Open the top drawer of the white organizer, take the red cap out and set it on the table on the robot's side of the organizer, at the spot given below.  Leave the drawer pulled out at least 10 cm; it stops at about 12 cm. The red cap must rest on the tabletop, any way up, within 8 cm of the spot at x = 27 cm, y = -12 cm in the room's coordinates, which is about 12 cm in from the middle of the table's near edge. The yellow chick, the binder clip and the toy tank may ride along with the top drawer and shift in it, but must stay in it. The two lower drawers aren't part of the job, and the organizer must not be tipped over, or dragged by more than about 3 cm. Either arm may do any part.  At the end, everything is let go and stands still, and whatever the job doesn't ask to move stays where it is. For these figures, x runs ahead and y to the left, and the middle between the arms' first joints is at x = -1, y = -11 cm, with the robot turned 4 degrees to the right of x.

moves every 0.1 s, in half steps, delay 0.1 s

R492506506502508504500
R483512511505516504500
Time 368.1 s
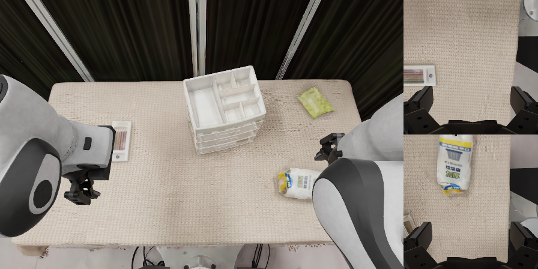C567 R565640283501600500498500400085e563555165 L440640286502600500499500400085e437556168

R464526526508532511500
R447542537513546516500
R431558548515562519500
R420570554517572523500
R417574556518578525500
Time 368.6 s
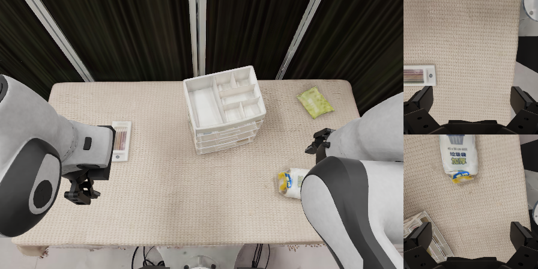C567 R557644289493599508474506404085e562554168 L440640286502600500499500400085e437556168

R417576556518580525500
R418576555518580525500
R417574556519580526500
R420570554519578526500
R424568552516574525500
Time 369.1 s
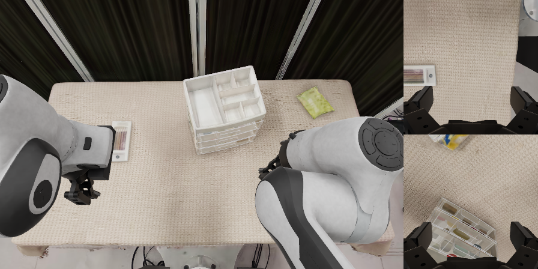C567 R540657302485595529426509433085e559551179 L440640286502600500499500400085e437556168

R433562545514566522500
R440556541513560520500
R451548535509550518500
R459542529509544516500
R472532524506534511500
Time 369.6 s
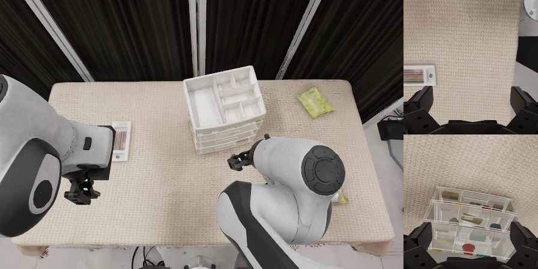C567 R529666309487590542407503464085e555548192 L440640286502600500499500400085e437556168

R482524521505526509500
R489514517503516505500
R495506512502510504500
R498504510501506502500
R499502507
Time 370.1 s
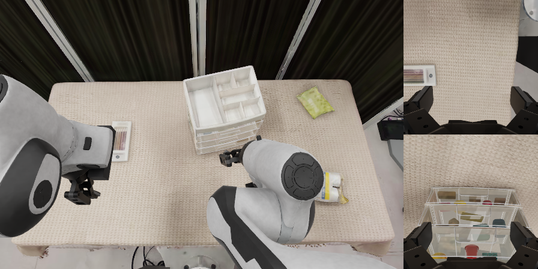C567 R526669312488589545404501473085e553548198 L440640286502600500499500400085e437556168

R500502504
R499502503
hold
hold
hold
